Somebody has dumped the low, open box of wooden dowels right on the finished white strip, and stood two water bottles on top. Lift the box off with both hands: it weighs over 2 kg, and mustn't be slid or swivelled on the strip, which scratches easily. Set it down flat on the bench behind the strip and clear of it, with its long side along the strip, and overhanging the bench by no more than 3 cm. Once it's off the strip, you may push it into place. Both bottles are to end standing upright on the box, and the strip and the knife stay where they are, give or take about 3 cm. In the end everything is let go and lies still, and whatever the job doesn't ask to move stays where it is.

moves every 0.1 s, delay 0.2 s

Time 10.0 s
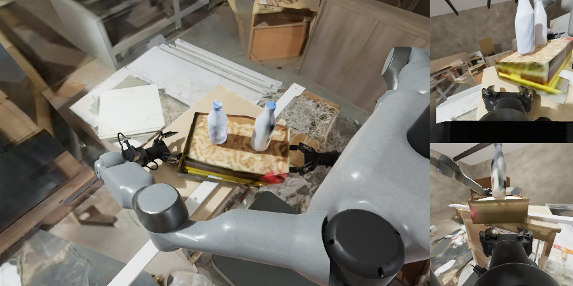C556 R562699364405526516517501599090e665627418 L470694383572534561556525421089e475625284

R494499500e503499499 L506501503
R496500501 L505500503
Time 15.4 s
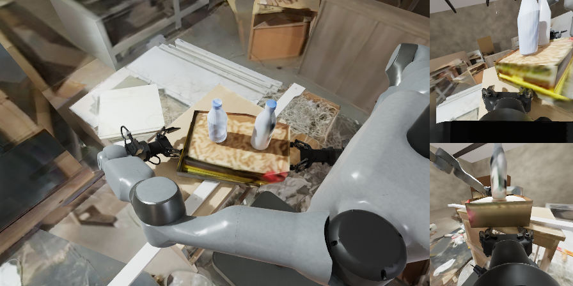C556 R558695365405528515515500599091e668623418 L472690385571536560555524420089e473618283

R491481510500497503500 L501485500501499499500
R489485512500496502500 L500489500501498499500
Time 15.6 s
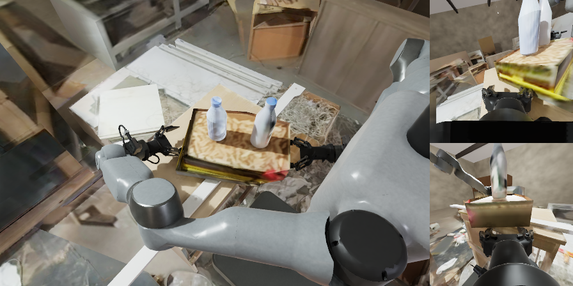C556 R557693366405528512512500599091e670619418 L471688385570536561557524421089e472617282

R488486514500496503500 L498491500501498499500
R487487515500496503500 L498494500501498499500
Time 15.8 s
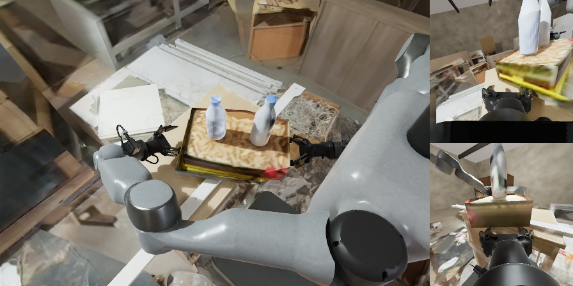C556 R556692368405529509509500600091e672615418 L470686384569536563558524422089e472616280

R487490517500495503500 L498494500
R489490515501496503500 L500494500
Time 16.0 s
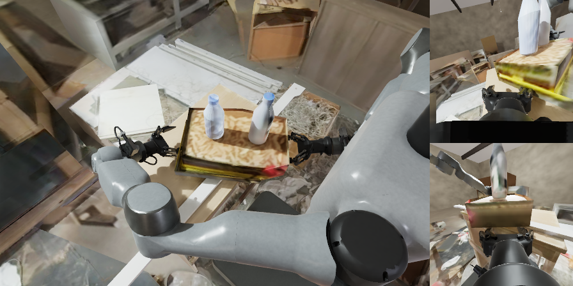C556 R554691369405529505506500600091e674611417 L468686384567536565560524424089e471615278

R489489515501497504500 L500493501502500499500
R488490516500496503500 L499493502
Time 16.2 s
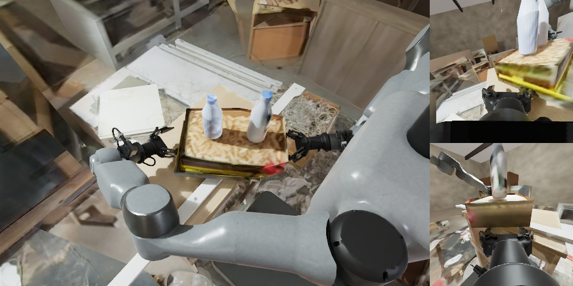C556 R553691372404529502502500600091e676608417 L466687382567537564560524424089e471615278

R487490516500496503500 L498493502502499498500
R487489516501496504500 L498493502
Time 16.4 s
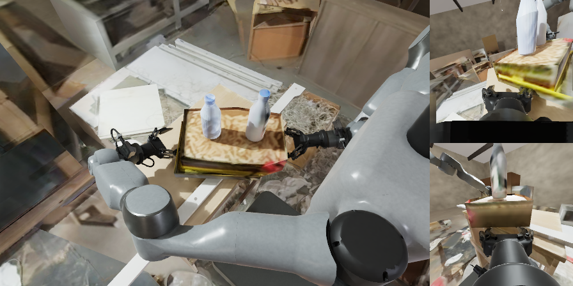C556 R552692373404529499499501600091e677607416 L466687382567537565560524424089e471615278

R486489516500496504500 L498493502
R486489516500496503500 L498493502
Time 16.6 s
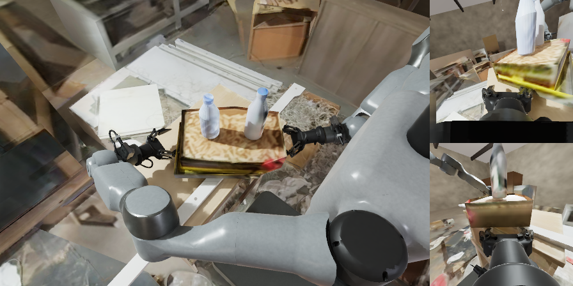C556 R551692376404529496496500600091e678605415 L464687381566536565561524425089e471616277

R486488516500496503500 L498492503
R486489517501496503500 L499492503
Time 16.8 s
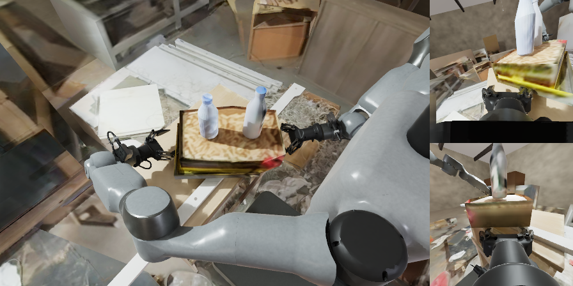C556 R549692378405529491491501600091e678604415 L463687380566536565562523425089e471616277

R487490517501496503500 L499493504
R486490516500496503500 L499493504502499499500
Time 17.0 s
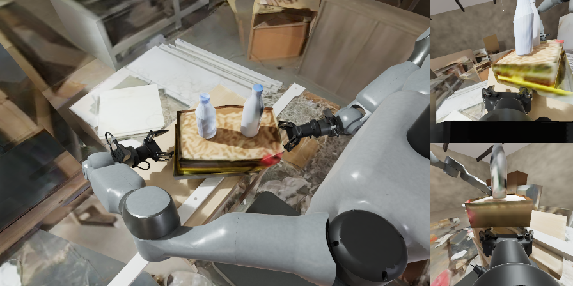C556 R547691381405529488487501599091e679603415 L462687379566536565562523425089e472617278

R486490517500496503500 L498492504
R485489515500496504500 L499492502
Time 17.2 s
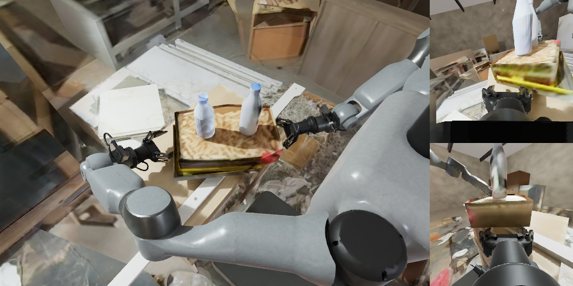C556 R546692383406529484484501599091e679603415 L461687379566536566562524425089e472617278

R484489514500496504500 L498492502
R484489515500496503500 L497492503502499499500
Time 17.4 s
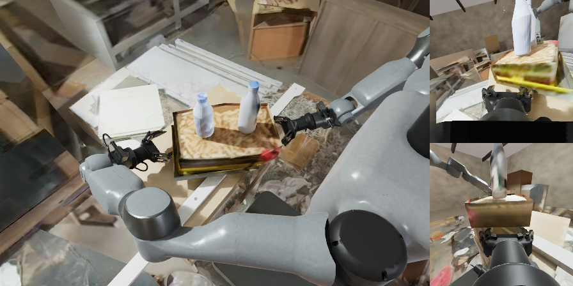C556 R544692385406529481480501598091e678604415 L460687378566537566562523425089e472617277

R484489515500496503500 L497492503
R484489515500496503500 L497492503502498499500
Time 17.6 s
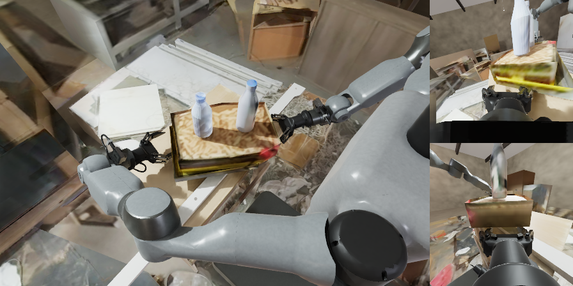C556 R542692388407529477477501597091e678604416 L459687377565537566562523425089e472617277

R484490515500496502500 L497492502502497499500
R484490515500496502500 L497492502502497499500
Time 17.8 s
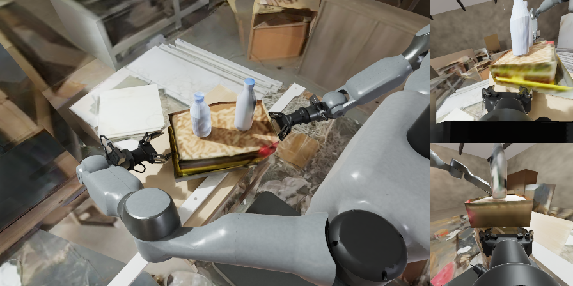C556 R541692390408529474473501596091e677605416 L458687377565537567563524426089e471617276

R484489514501495502500 L497492501501497500500
R483489514501495502500 L497492502501496500500
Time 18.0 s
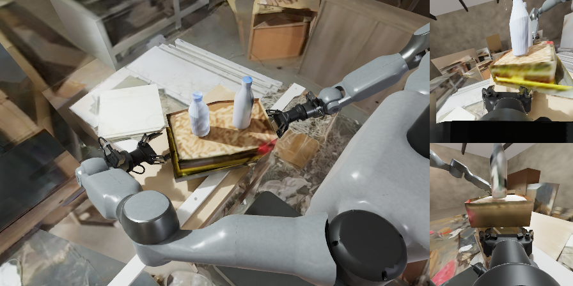C556 R539692392409530471470502595091e676605417 L457687376563536569565524428089e471616275

R483489513500496502500 L497491502501496500500
R483490513500496502500 L497491502501496500500
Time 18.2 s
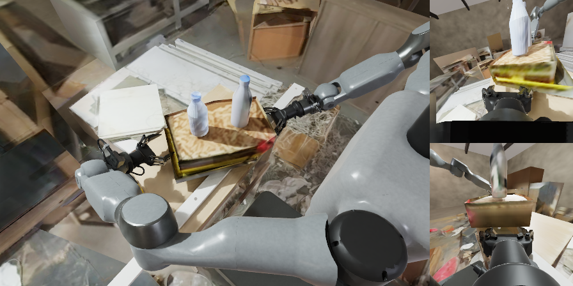C556 R537692395411531467466501594091e674606418 L455687375561537570567523430089e471615273

R483490513500496502500 L497491502502496500500
R482490513500495501500 L497491502502495500500
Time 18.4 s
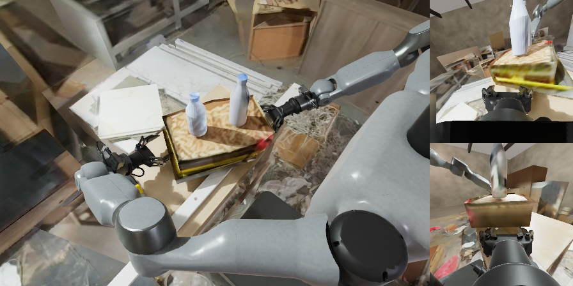C556 R535692397412532464463501593091e672607419 L454687375558538572569523432089e470614270

R482490513500495501500 L497491502501495500500
R482488513501496502500 L497490502501495500500
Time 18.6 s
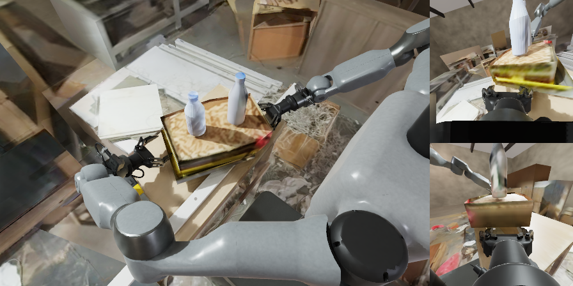C556 R533692399414534461459502591091e670608420 L453688374555538574572523434089e470613267

R482489513501496501500 L497490503502495500500
R486489508 L500490503
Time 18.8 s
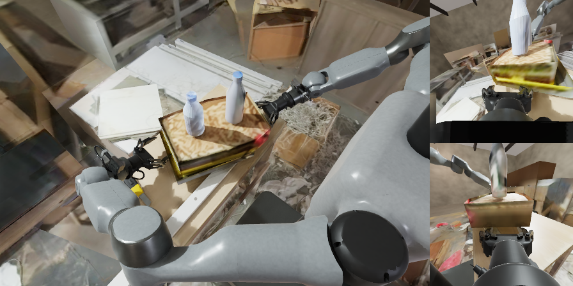C556 R531692401416535458456501590091e668609421 L452688373552539576574523437089e470611265

R485488509500498502500 L500490503502498500500
R484489510500497502500 L499490504501497500500
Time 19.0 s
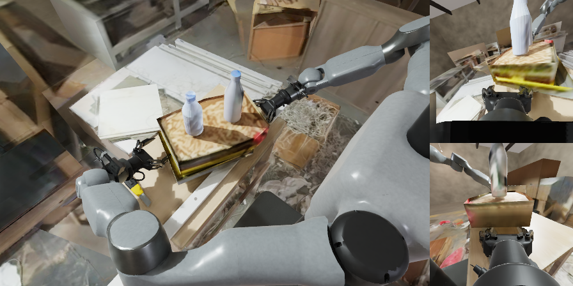C556 R530692402417536457454501589091e666609422 L451688373550539577576523439089e470610263

R481488512500496502500 L498490503501495500500
R484488508499498502500 L499489504502497500500
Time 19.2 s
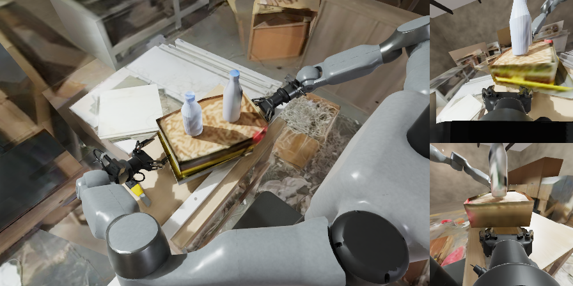C556 R528692404419537454451501587091e664610423 L450688372548540578577523441089e470609261

R484488508500497502500 L500489504502498500500
R483489509500496501500 L500490504502497500500
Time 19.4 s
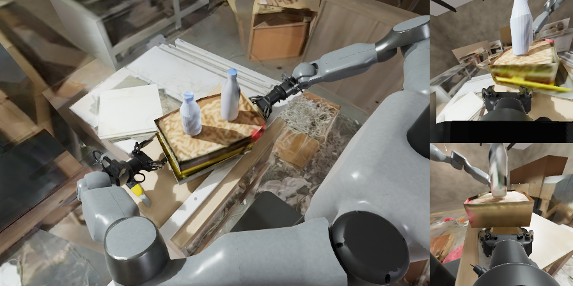C556 R527692406421538452449501586091e661611424 L449688371545541579579523443089e469608259

R480488511500496502500 L499489503502496500500
R484487507500498503500 L500489504502497500500
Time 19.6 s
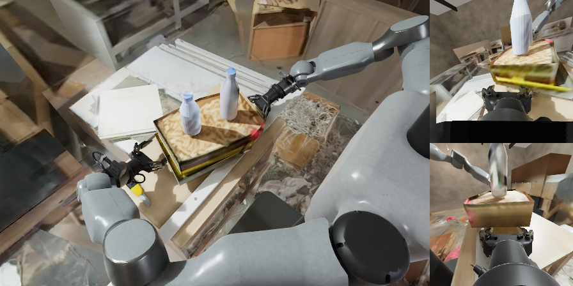C556 R525693407423540450446501584091e659611425 L449688371543542580580523445089e470608257

R484488508500498502500 L501489505502497500500
R483489509500496501500 L501489505502497500500
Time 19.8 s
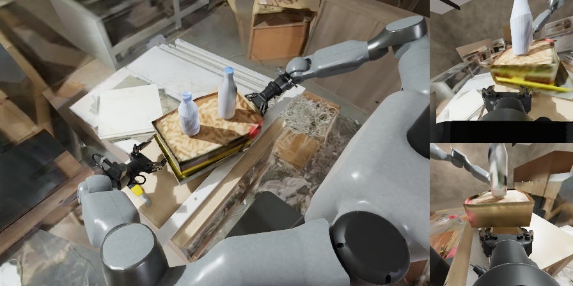C556 R523692409424540449444501583091e656612426 L448688370541542581582523447089e470607255

R479488511500496502500 L499489504502496500500
R482487507500498503500 L500488505503498500500
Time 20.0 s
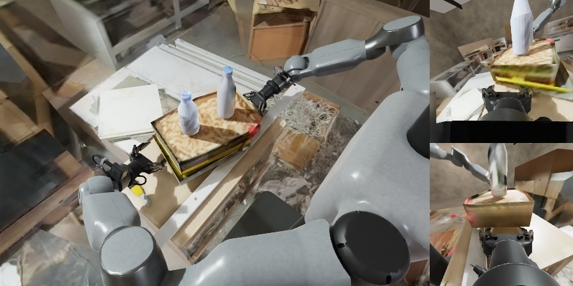C556 R522693410427542447442501581091e653613427 L448688370538543582583522449089e470606254

R483487506499498502500 L501488505503498500500
R482488508499496501500 L501488505502497500500
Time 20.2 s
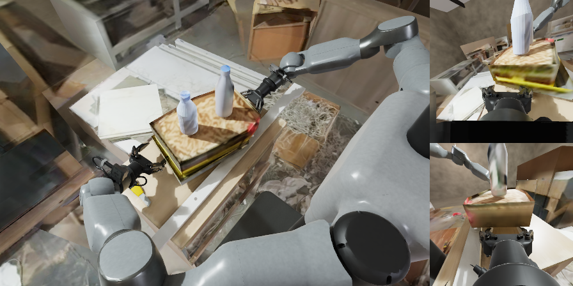C556 R520693412428542445440501580091e650613428 L447688369536543583585522452089e470605252

R479487510500495502500 L500488504502496500500
R482487506500498503500 L500487506503497500500
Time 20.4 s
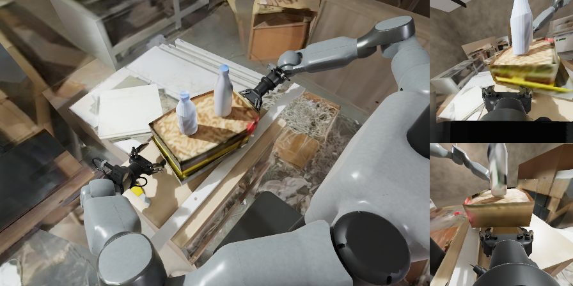C556 R519693414431544443437502578091e647614429 L447689368534544583586522454089e470605251

R482487505499498503500 L501488505502497500500
R481488507499496502500 L502488505502497500500
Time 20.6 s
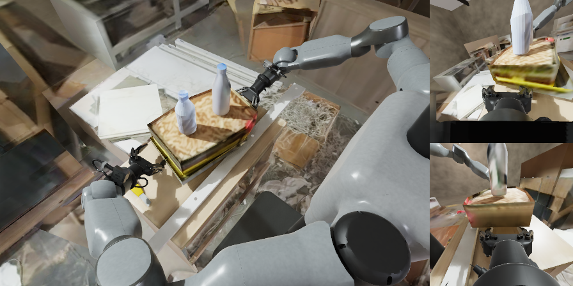C556 R517693415432544442435501576091e644614429 L446688368531544584587522456089e470604249

R478487509500496503500 L501487505503497500500
R480485505499498504500 L501487506503498500500
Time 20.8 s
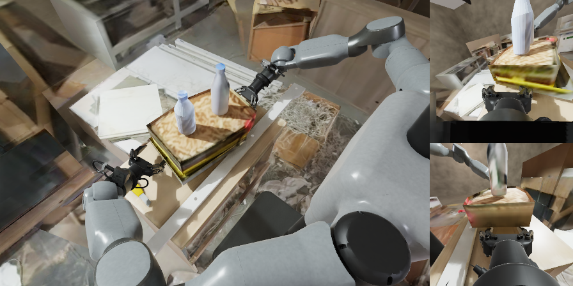C556 R516694416435546440433502574091e640615430 L446689367529545585588522459089e471604247

R481487505499497503500 L502489506503498500500
R480489507499496503500 L502489506503497500500
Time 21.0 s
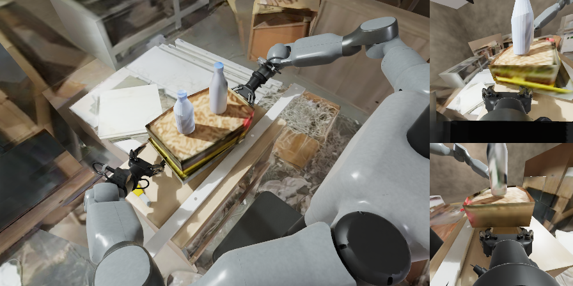C556 R514693418436546438431501573091e637616430 L445689367526545586589522461089e471603246

R478488507499497503500 L501489505502496500500
R478489505499497503500 L501490505503497501500
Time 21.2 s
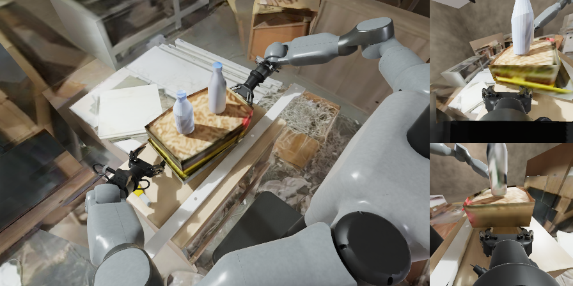C556 R512694420438546436429502570091e633616431 L444689366524545586590522463089e471603245

R479490506499497503500 L502490506503497501500
R480491505498497503500 L503491507503498500500
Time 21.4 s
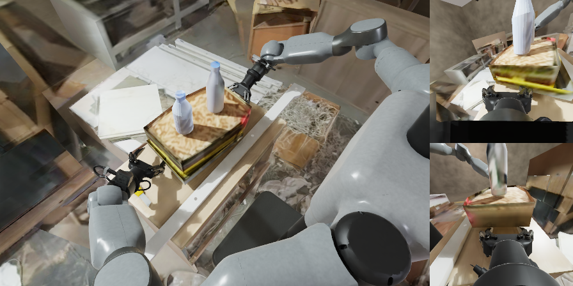C556 R510694421440547435427502568091e628617431 L444690366521545587591523466089e472603243

R481492503498498503500 L503492507503499500500
R482493502498499503500 L502492507504498500500
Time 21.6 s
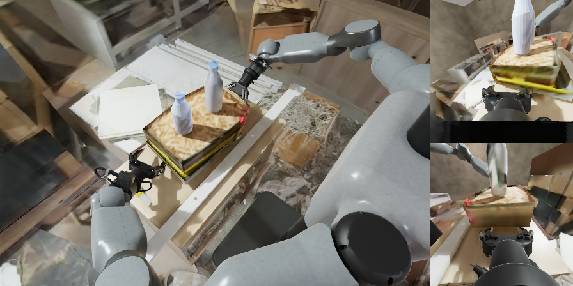C556 R508694422442547433425502566091e624618430 L444690365519546587592523468089e472603242

R484494501498498503500 L504494506503499500500
R486492500498499503500 L506493507
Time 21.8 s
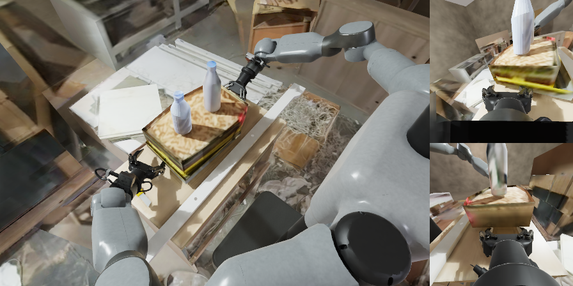C556 R507695423443547432424502565091e620619430 L443691365516545588593523471089e472603242

R486493499498500503500 L504492508503500500500
R487493499498500504500 L504492508503499499500
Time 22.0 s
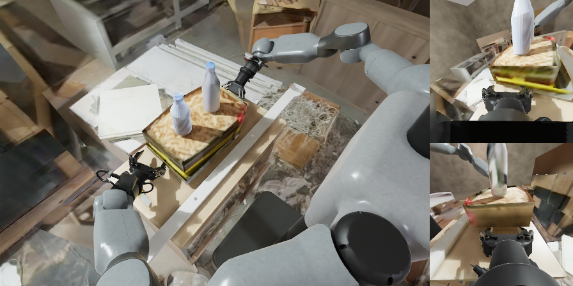C556 R506696424444547432423502564091e617620430 L443692365516545588593523471089e472603242

R487494499498500503500 L505493507503500499500e499496504
R488493499497500503500 L505492508503500500500e499495505
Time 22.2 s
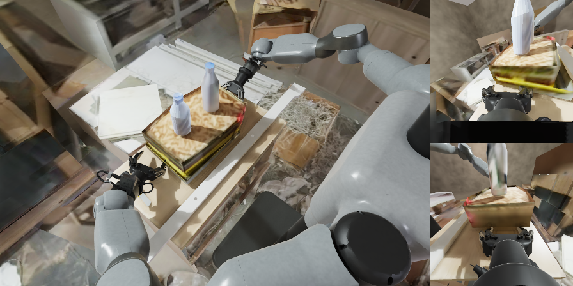C556 R505697424445547431423501563091e615621429 L443693365515546588593523472089e472603242

R488492499498500503500 L503490510504500500500
R489493499498500503500 L503488511504501500500
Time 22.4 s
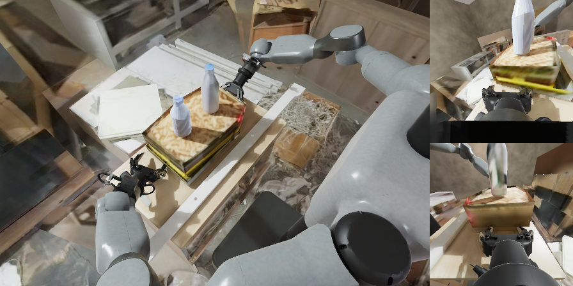C556 R505697424445547431422501562091e614622429 L443695364514546588594522473089e472603242

R489494499498500503500 L504490511504501500500
R490493498498501503500 L504490510504501500500
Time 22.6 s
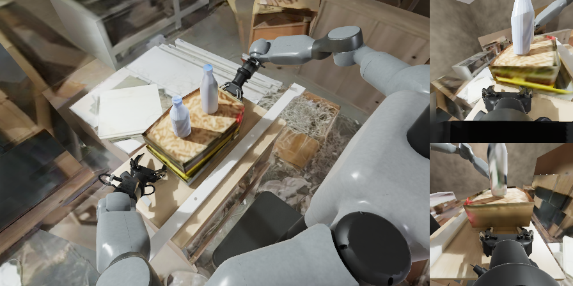C556 R504698425445547430422501562091e612623428 L443695364514546588594522474089e472603242

R490493497498501503500 L503490510504501500500
R491494496498501502500e493496500 L503491510503501500500
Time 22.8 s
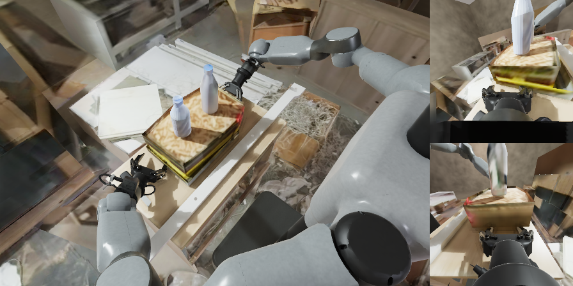C556 R504698425446547430422501562091e611623428 L443695364514546588594522474089e472603242

R491495496498501502500e493496500 L504492510503501500500
R491497496 L505493510503501500500
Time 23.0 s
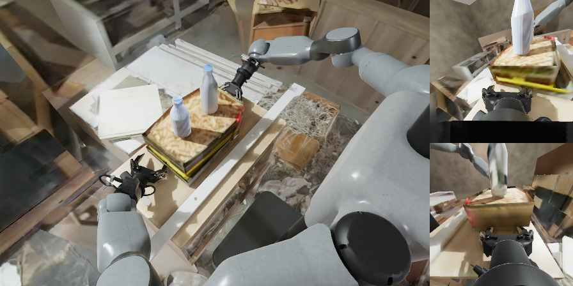C556 R504698425445546430422501562091e611623428 L443695364514545588594523474089e472603243

R492498496 L505495509503501500500
R492499496 L506497509
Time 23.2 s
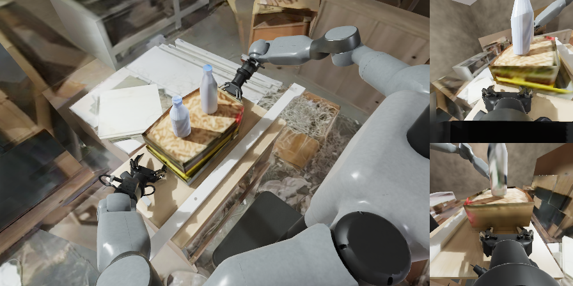C556 R504699425445546431422500562091e611622428 L442695364513545588594523474090e472603243

R492501495 L506498509
R493502495 L506500508
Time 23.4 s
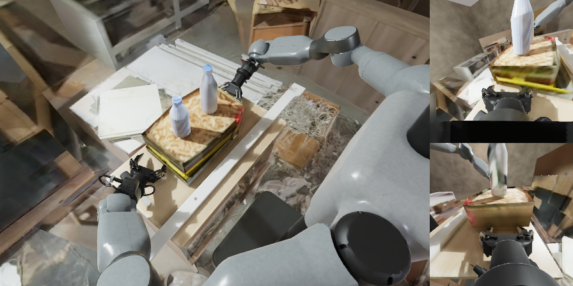C556 R503698426445546430422500562091e610622428 L442695365513544589594524475090e472604243

R493503495 L507501508
R494503494 L508501507e498498508
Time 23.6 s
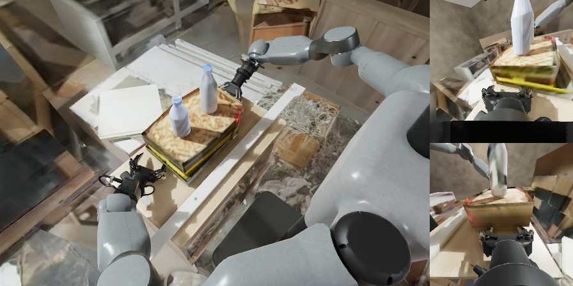C556 R503698426444545430422500563092e610622428 L442695365513543589594524475090e472604243

R494502494 L509501506e498497507
R494502494 L509501506
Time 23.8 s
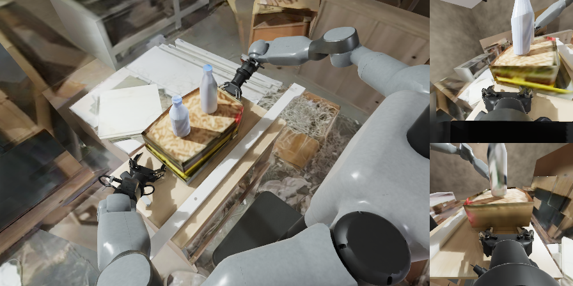C556 R503698426444545430422500563092e610623428 L441695365513543590594524475090e471604244

R494502494 L509500506
R494502494 L509500506
